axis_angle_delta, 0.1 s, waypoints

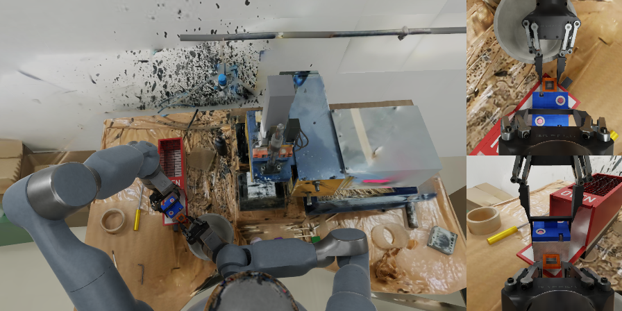R 391 186 55, 62 58 -52, 68 -73 -1, 28. L 431 223 107, -13 -11 -99, -68 73 1, 69. Camera 48 24 1187, 47 -3 -88, -5 -100 1

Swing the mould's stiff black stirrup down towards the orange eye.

right position: 0.1 0.0 0.0; rotation: 0.33 -0.78 -0.54 0.5; gripper: 0.0
left position: -0.2 -0.3 0.1; rotation: -0.10 0.81 -0.58 0.3; gripper: 2.8
